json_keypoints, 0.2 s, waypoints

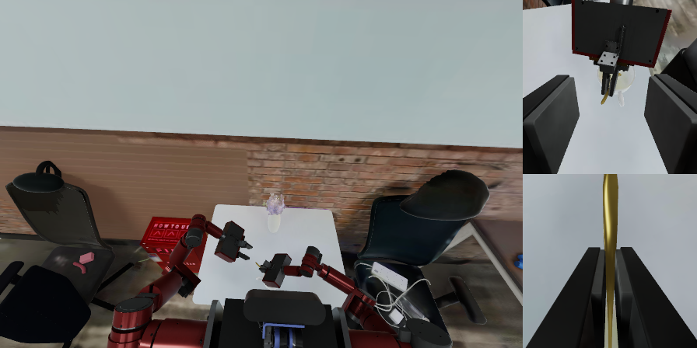R 335 43 108, 26 66 -71, 91 -42 -6, 5. L 344 117 281, -12 -70 -71, -99 17 0, 41. Camera -52 46 1213, 69 2 -72, 5 -100 1
{"right": {"points": [304.6, -36.0, 193.3, 323.9, 48.0, 108.9, 346.7, 37.6, 107.5]}, "left": {"points": [358.5, 200.8, 365.9, 313.6, 122.6, 281.0, 373.8, 112.1, 280.8]}}

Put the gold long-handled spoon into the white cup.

{"right": {"points": [304.5, -36.0, 191.5, 326.2, 46.9, 106.9, 344.4, 38.6, 105.8]}, "left": {"points": [358.5, 200.8, 365.8, 314.1, 122.5, 280.9, 373.5, 112.2, 280.7]}}
